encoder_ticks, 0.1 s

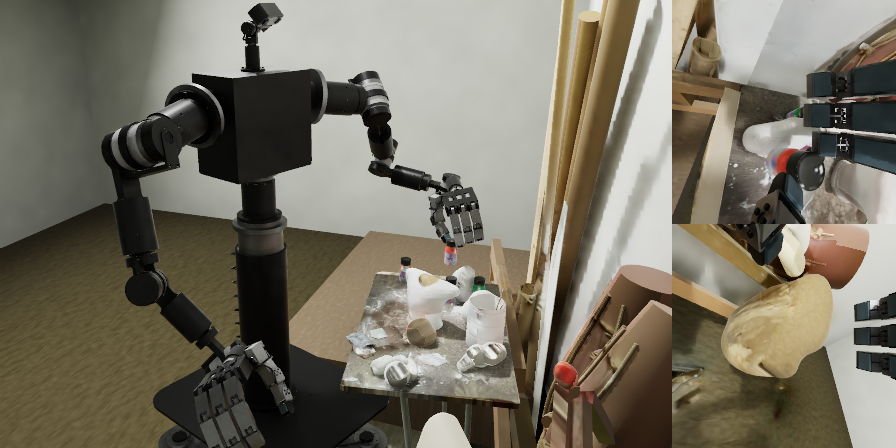R joints 105 -70 -124 -34 96 -93 -15, 524 -481 96, 62 16 -77, -16 98 8, 114, tips -112 -40 144, -161 -173 131, -137 -196 130, -110 -215 123. L joints -38 -54 -146 95 -141 -70 -68, 386 457 163, 9 11 -99, 97 -25 6, 29, tips -112 65 131, -106 109 130, -74 118 126, -52 137 120. Torso joints 55. Base. Head 28 52. Camera 1298 -1175 895, -61 71 -34, 76 65 0
3243,1254,636,1666,3136,990,1877,114,-112,-40,144,-161,-173,131,-137,-196,130,-110,-215,123,1615,1436,389,3129,446,1254,1276,29,-112,65,131,-106,109,130,-74,118,126,-52,137,120,55,0,0,2048,2367,2639

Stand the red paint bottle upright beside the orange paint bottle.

3243,1254,636,1666,3136,990,1877,114,-112,-40,144,-161,-173,131,-137,-196,130,-110,-215,123,1624,1406,391,3152,452,1264,1285,28,-111,64,132,-105,108,130,-74,118,126,-52,137,120,55,0,0,2048,2366,2639
